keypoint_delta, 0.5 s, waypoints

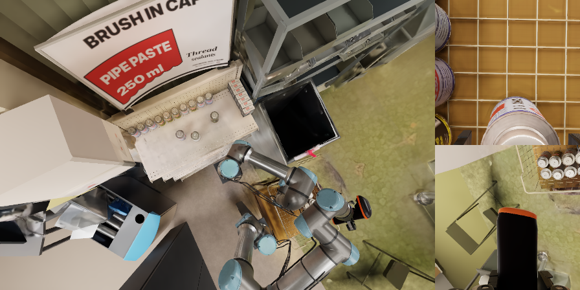R 580 847 -188, 66 67 -33, -5 48 88, 40. L 604 1687 -156, -4 99 -9, -94 -7 -33, 88. Camera 1365, -1 99 16, 100 1 0

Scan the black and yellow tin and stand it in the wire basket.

R500500500498519535502481466 L488285544500501501500501501
